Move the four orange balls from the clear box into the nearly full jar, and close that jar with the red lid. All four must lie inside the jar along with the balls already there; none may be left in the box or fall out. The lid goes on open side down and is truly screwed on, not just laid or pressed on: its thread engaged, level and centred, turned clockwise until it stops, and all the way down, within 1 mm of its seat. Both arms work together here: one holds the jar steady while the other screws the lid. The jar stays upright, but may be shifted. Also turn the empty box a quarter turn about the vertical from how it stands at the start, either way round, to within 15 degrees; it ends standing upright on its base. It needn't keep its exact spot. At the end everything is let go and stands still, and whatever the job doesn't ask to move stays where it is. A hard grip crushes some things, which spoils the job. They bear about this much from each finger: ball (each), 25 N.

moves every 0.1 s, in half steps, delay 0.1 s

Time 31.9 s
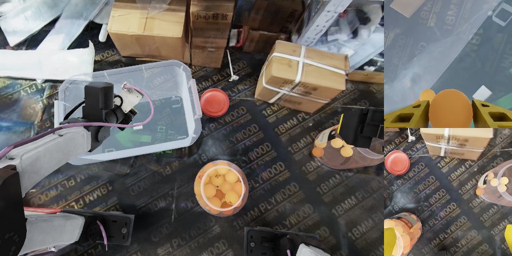C575 R584595278506589545599500488094 L448665316510582557572534439037

L585454401470546499500
L572466411472538501500
L563474420476532500500
L545482443482522500500
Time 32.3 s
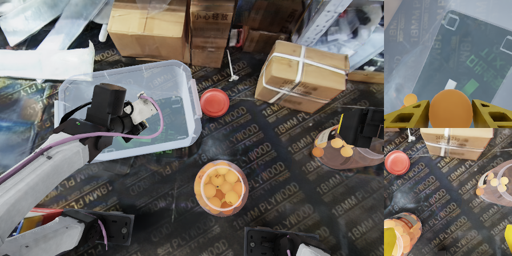C575 R584595278506589545599500488094 L461656303521587544556526421037

L545478447486520497500
L551474447486520497500
L565466441486522497500
L552468457489518495500
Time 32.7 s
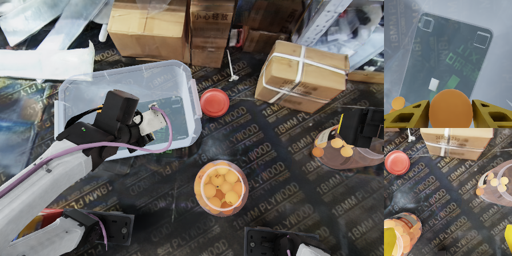C575 R584595278506589545599500488094 L468653293524590535546521414037

L550472455489514495500
L551478449487514495500
L562474440487516495500
L552474455489514495500
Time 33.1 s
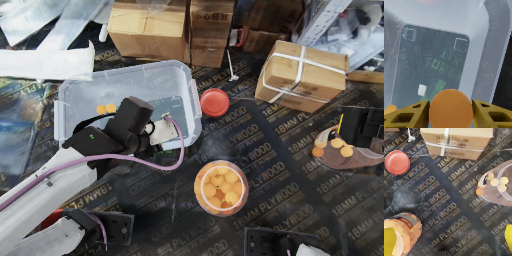C575 R584595278506589545599500488094 L476650285528592529537518409037

L550478453489512495500
L553480449488512497500
L564480439488514497500
L552480455490510497500
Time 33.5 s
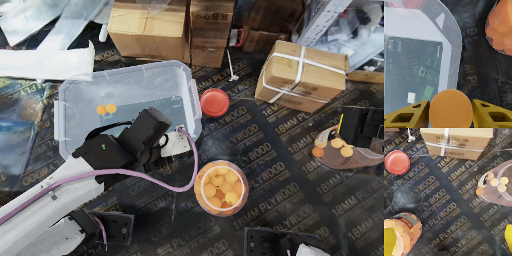C575 R584595278506589545599500488094 L485648277530592523529514405037

L548486457490508497500
L550492453488510499500
L563494442488514499500
L552496455490510499500
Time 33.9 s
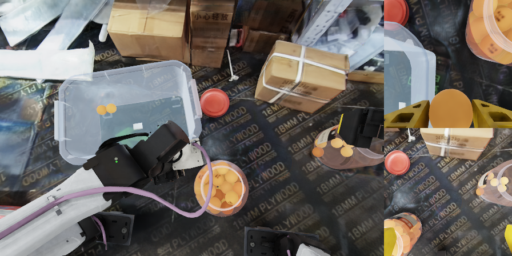C575 R584595278506589545599500488094 L493645268533593518522511403037

L550502457488508501500
L554504455488510501500
L565504449488512501500
L556504456490512499500
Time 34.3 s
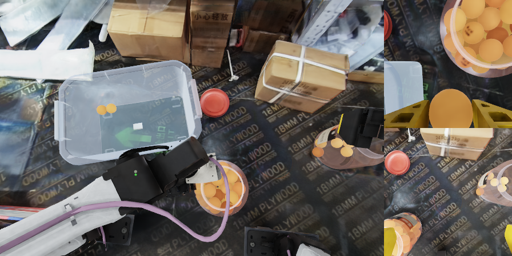C575 R584595278506589545599500488094 L501645260534593512514507401037

L549506467490508499500
L544510476490508499500
L548510477490510499500
L546508479490510497500
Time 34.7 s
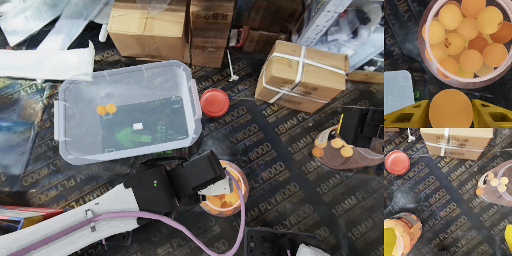C575 R584595278506589545599500488094 L506647254533594507509505401037

L543504484491508495500
L539502488493506495500
L537502488493506495500
L537504488494506497500
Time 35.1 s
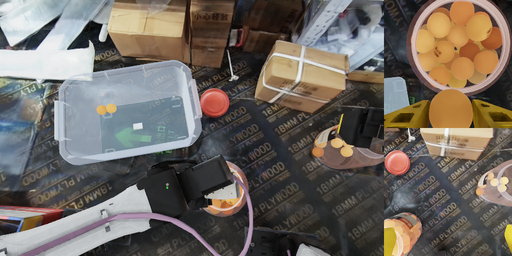C575 R584595278506589545599500488094 L510648252533594504506503400037

L535504489494506497500
L535504489494508497500
L529502493494506497500
L526500495494504497500
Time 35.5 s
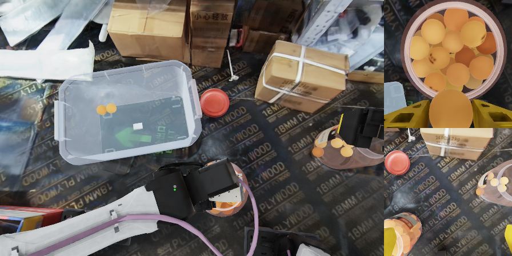C575 R584595278506589545599500488094 L513649250533594503504502400037

L522500496496504496500
L520500498496504496500
L520500498496504496500
L518502498496504496500
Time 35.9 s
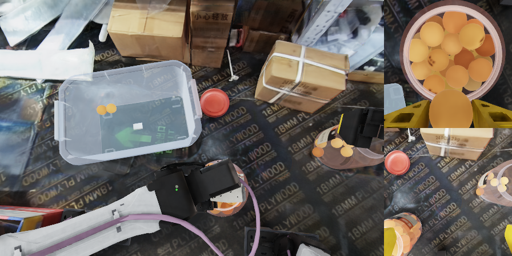C575 R584595278506589545599500488094 L513649250534594502503501400037

L516500498
L510500499
L504498500
hold
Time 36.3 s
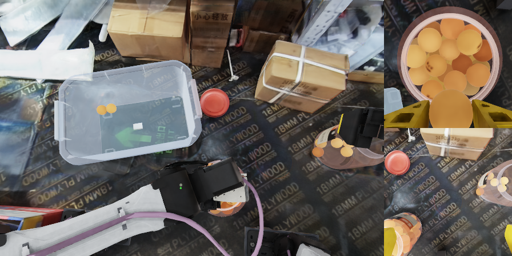C575 R584595278506589545599500488094 L515649250535594500502499400037

hold
hold
hold
L522508504500500496500
L545514506501500490500
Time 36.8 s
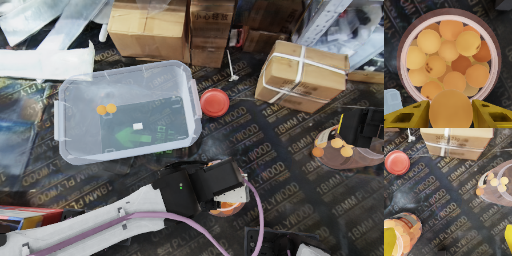C575 R584595278506589545599500488094 L516649250536593500502499400037

L565520506500500484500
L573518505500498480500
L557506503500498482500
L555506503500498484500
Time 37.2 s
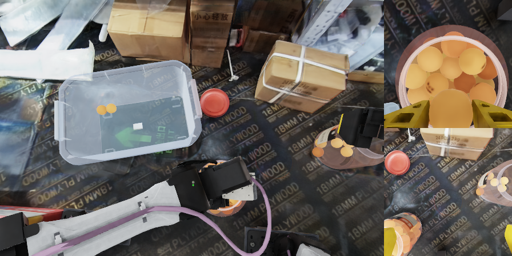C575 R584595278506589545599500488094 L523653251540592499500499400037

L549508503500496484500
L540510500499496488500
L528516499497496492500
L518518498497496494500
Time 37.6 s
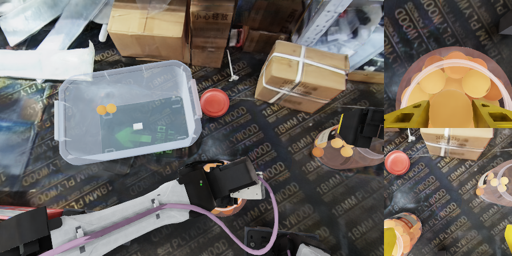C575 R584595278506589545599500488094 L529655252545589500500500400037

L514522499497496494500
L508518497
L501522494
L493530493
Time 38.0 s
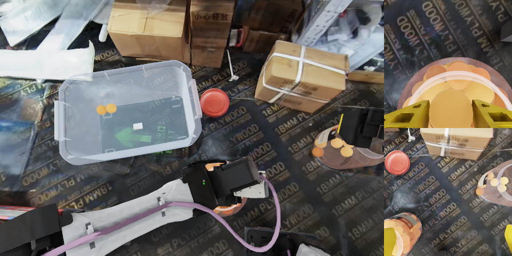C575 R584595278506589545599500488094 L532656252549587501501501400037

L489538491496498504500
L489540491496498504500
L489536491496498504500
L491526491
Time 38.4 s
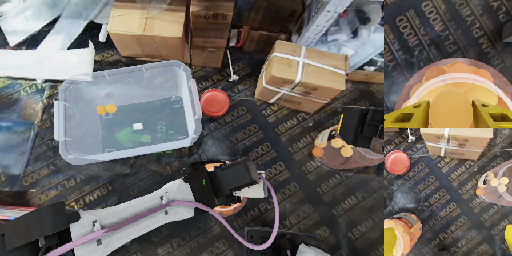C575 R584595278506589545599500488094 L532658252549587501501500400037

L491522493
L489520491
L489520491
L487520491496498504500
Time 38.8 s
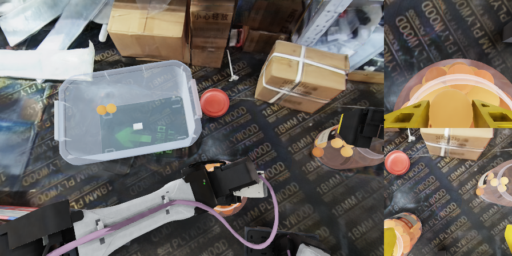C575 R584595278506589545599500488094 L533659252549587501501501400037

L487520491496498504500
L489518491496498504500
L493510495
L498504498
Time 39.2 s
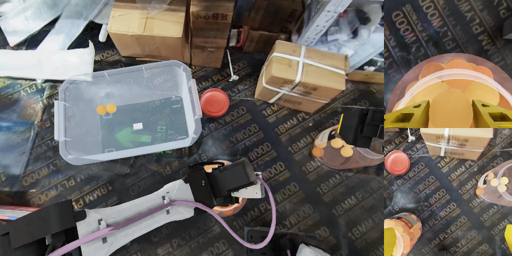C575 R584595278506589545599500488094 L531661251548588500501500400037

hold
hold
L500500500500500500510
L500500500500500500510
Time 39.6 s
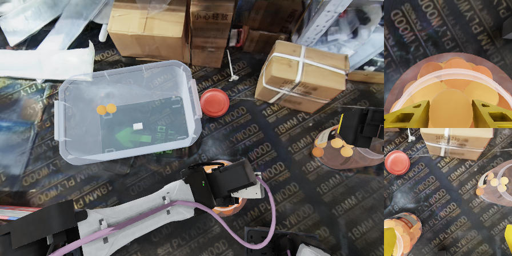C575 R584595278506589545599500488094 L531662251548588500502499400039

L500500500500500500506
hold
hold
hold
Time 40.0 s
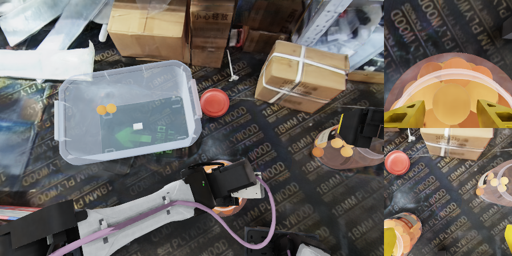C575 R584595278506589545599500488094 L531662251548588500502499400046

L489460507500498502500
L479420516
L459410532504494502500
L449404549508494497500
L431424559508492499500
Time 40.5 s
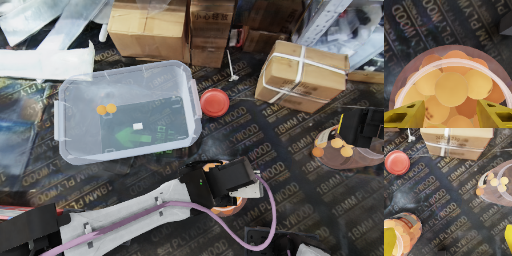C575 R584595278506589545599500488094 L528656253546589500503498400046

L421452558508494503500
L414472551507496507500
L410480545507498507500
L436482528505502506500
